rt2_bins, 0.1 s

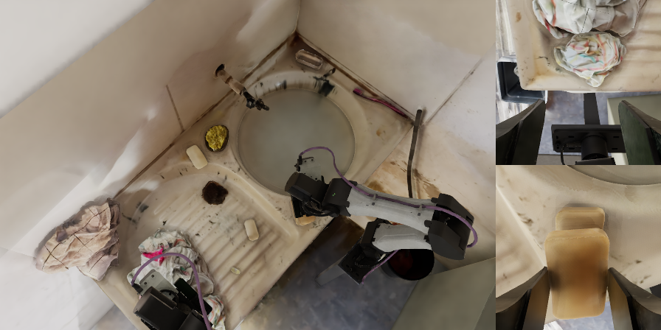R 221 -177 66, 39 -15 -91, -54 -84 -9, 49. L 241 262 215, 40 1 -92, 0 -100 -1, 66. Camera 122 173 1214, 25 -27 -93, -73 -68 0

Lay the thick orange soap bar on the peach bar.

0 131 127 126 127 131 126 140 128 128 128 128 128 128 62
